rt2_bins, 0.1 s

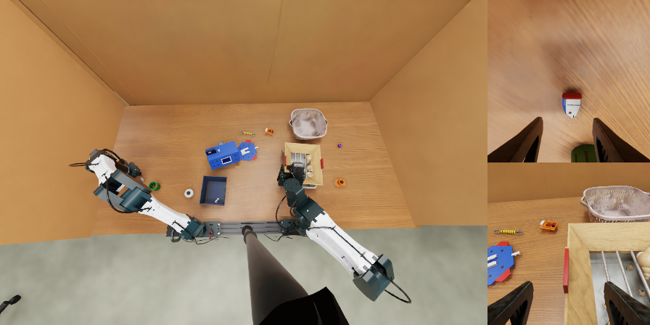R 263 -180 161, 92 -7 -39, -9 -100 -3, 61. L 260 588 42, -2 -3 -100, 73 -68 1, 41. Camera 19 35 896, 35 -1 -94, -2 -100 0

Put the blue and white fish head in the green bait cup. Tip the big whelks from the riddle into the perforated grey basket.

0 130 128 127 129 128 128 86 128 128 128 128 128 128 140
